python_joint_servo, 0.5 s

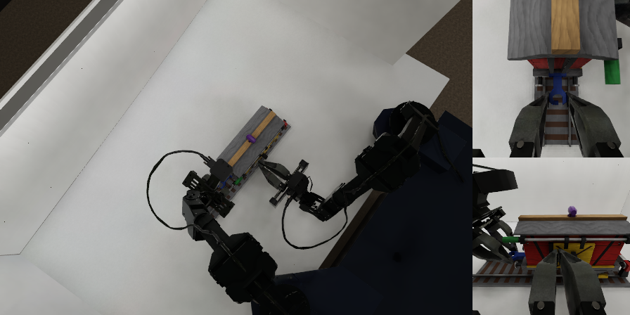R joints 79 40 33 -95 82 162, 260 24 111, 99 -4 -10, -4 -100 0, 0. L joints -10 21 34 -49 41 122, 327 134 59, -2 -50 -87, -100 4 0, 27. Camera 177 251 1280, 13 -17 -98, -80 -60 0
right.servo_j([1.383, 0.704, 0.568, -1.656, 1.436, 2.827])
right.gripper.move(0.000)
left.servo_j([-0.172, 0.374, 0.595, -0.847, 0.716, 2.121])
left.gripper.move(0.027)

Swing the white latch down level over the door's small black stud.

right.servo_j([1.376, 0.717, 0.586, -1.660, 1.437, 2.858])
left.gripper.move(0.000)
